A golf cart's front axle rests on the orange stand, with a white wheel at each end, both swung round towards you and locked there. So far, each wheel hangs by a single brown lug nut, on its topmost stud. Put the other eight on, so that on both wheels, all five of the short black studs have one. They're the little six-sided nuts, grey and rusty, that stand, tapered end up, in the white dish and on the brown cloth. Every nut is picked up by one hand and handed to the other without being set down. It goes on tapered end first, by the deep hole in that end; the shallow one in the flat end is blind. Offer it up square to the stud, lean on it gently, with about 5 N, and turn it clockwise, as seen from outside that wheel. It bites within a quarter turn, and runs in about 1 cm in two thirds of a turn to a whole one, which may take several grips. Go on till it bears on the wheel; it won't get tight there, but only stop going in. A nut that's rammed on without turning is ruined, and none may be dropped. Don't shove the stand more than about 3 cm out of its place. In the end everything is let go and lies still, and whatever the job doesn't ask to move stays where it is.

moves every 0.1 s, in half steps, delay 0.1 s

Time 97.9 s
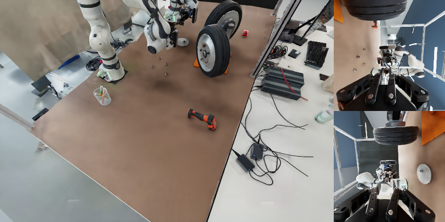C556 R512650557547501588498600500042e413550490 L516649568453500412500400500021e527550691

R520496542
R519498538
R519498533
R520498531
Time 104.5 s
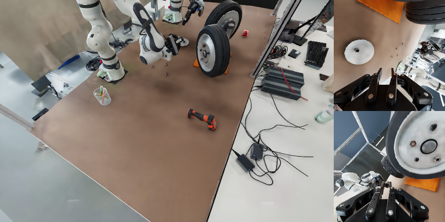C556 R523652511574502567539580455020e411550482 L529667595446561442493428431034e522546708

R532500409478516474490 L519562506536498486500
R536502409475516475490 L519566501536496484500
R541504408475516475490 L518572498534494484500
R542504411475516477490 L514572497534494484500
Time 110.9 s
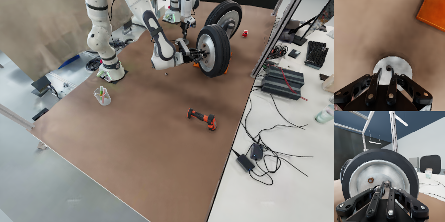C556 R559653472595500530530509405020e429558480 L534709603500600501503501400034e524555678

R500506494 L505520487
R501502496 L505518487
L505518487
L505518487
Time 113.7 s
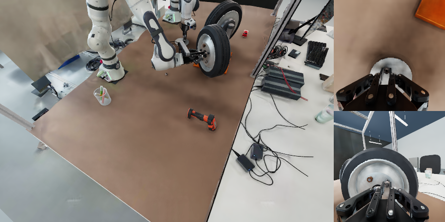C556 R559654471595500530530509405020e430558480 L535712601500600500501500400021e525557675

L500498500500500500479
L500498500500500500479
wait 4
R505500504 L500492500
R512502507 L500484500
R512502507 L500468500
R513502505 L500458500
R513502505 L500456500
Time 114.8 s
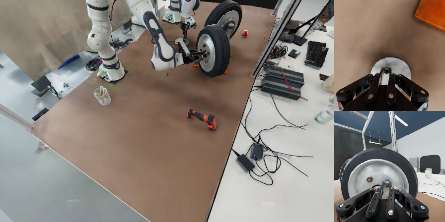C556 R559654471595500530530509405020e430558480 L535709601500600500501500400021e525556677

R513502505 L500458500
R513502505 L499466502
R513502505 L499474504
R511502504e509504514 L499480504
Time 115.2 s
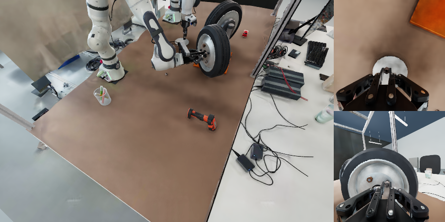C556 R559654471595500530530509405020e430558480 L535703600500600500501500400021e524554681

R511502504e510504517 L499482504
R508504501 L500482504
R506504500 L500482504
R503502497 L500488504
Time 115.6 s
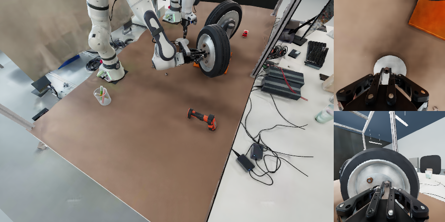C556 R560654472595500530530509405020e430558481 L535700600500600500501500400021e524553684

L500494504
L500500504
L500502504
L500502506
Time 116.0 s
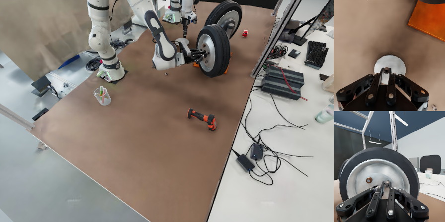C556 R561654471595500530530509405020e431559482 L535699600500600500501500400021e524552685

L500502506
L500502504
hold
hold
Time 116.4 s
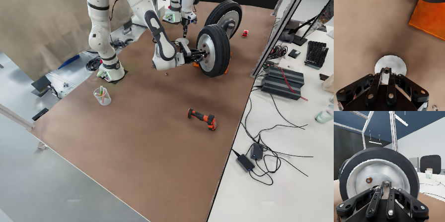C556 R561654471595500530530509405020e431559482 L535699601500600501501501400021e524552685

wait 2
R498500499510502502490
R500500500521502506490
R503500499565502519490
R504500500605500533490
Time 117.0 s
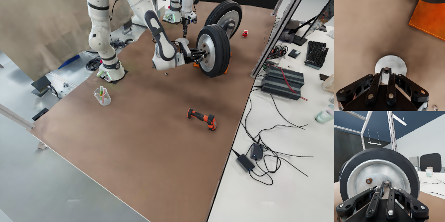C556 R561654471595500530530517406020e431559482 L535699601500600500501500400021e524552685

R506500500634500542490
R508500501648500546490
R508500501655500548490
R509500504661500551490
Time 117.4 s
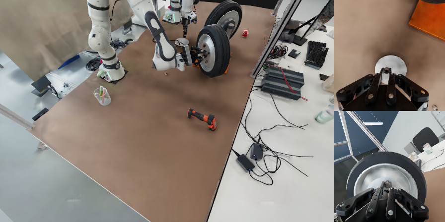C556 R561654471595500530521573434020e431559481 L535699601500600500501500400021e524552685

R509500504662500551490
R509500504666500553490
R511500504668500554490
R511500504670500554490
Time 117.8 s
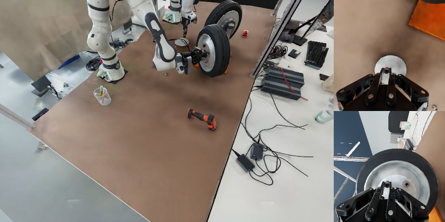C556 R561655471595499530500600504020e432559480 L535699601500600500501500400021e524552685

R511500504672498555490
R511500504673498558490
R511498504675498558490
R511498504678498560490
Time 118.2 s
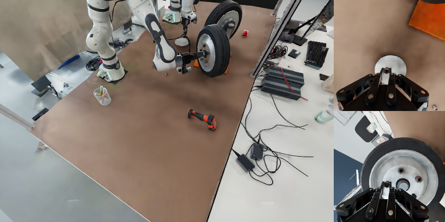C556 R562655472595499530479567571020e432560478 L535699601500600500501500400021e524552685

R511498504680498561490
R511498504682498561490
R511498504686498563490
R509496504688498564490
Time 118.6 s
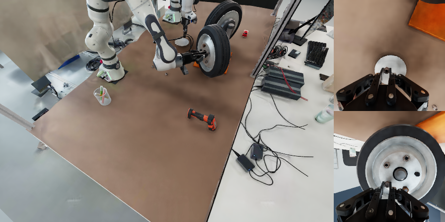C556 R562655472595498530470495595020e431560476 L535699601500600500501500400021e524552685

R509496504690498564490
R510496502693496566490
R510496502695496567490
R508496501697496567490
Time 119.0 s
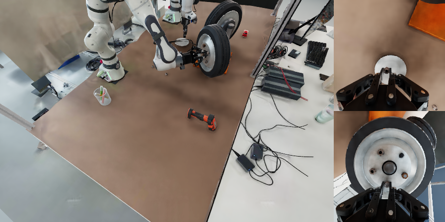C556 R562655472596497529479425563020e431560474 L535699601500600500501500400021e524552685

R508496501655496555490
R508498501610496542490
R508498501568496529490
R508498501532498517490
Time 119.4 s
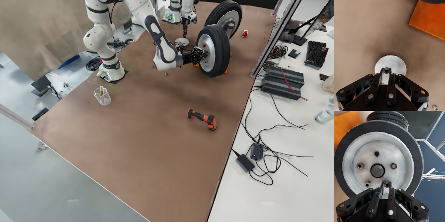C556 R562655473596497529496400502020e430560473 L535699601500600500501500400021e524552685

R500500500500500500490
R500500500500500500490
hold
hold
